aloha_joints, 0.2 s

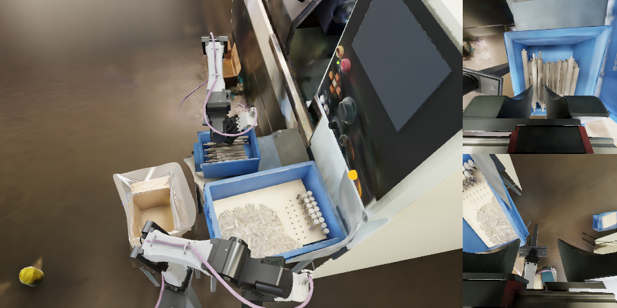R joints -10 85 109 -88 -5 -11, 268 -440 310, 46 0 -89, 3 -100 1, 87. L joints -79 90 67 -71 -28 -95, 98 159 106, 45 15 -88, 27 -96 -3, 25. Camera 216 -602 1223, -8 53 -85, 99 15 0
[-1.376, 1.579, 1.171, -1.237, -0.494, -1.655, 0.28, -0.175, 1.475, 1.910, -1.536, -0.082, -0.188, 1.00]

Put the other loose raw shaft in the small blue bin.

[-1.359, 1.550, 1.311, -1.360, -0.484, -1.589, 0.53, -0.175, 1.475, 1.910, -1.536, -0.082, -0.188, 1.00]
